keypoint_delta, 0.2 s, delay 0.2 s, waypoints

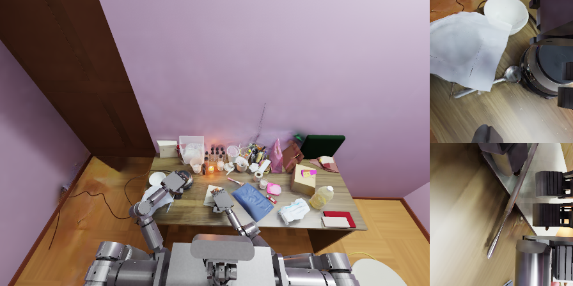R 4 1194 557, -22 94 26, -5 26 -97, 20, tips -60 -76 128, -63 -101 125, -38 -116 123, -6 -90 64. L -237 1034 555, -18 97 -14, 9 16 98, 78, tips -59 70 138, -74 156 130, -54 184 130, -11 105 32. Camera 1208, 0 74 68, 100 1 0

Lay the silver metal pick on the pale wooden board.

R500505502500503492501499500t500498498i500500500m500500500r500500500 L500500500502501504498499496t500501499i500499500m500499500r500500500
